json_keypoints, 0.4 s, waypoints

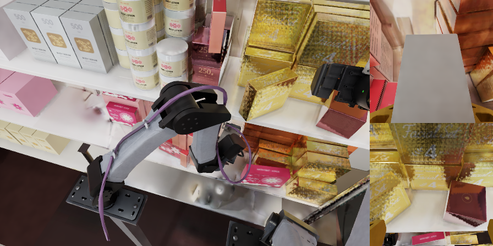R 275 -269 204, 85 -2 -53, -2 -100 1, 93. L 349 -71 -204, 83 -15 -54, -18 -98 -2, 45. Camera -140 -46 498, 59 18 -78, 29 -96 0
{"right": {"points": [173.0, -266.9, 267.4, 275.8, -213.0, 203.2, 273.6, -326.0, 204.4]}, "left": {"points": [249.1, -54.0, -140.2, 342.9, -103.4, -205.1, 354.9, -39.5, -203.8]}}

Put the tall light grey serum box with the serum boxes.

{"right": {"points": [173.0, -266.8, 267.6, 275.8, -213.0, 203.4, 273.7, -325.9, 204.7]}, "left": {"points": [166.2, -47.1, -120.6, 262.9, -87.1, -183.5, 271.0, -43.0, -183.2]}}
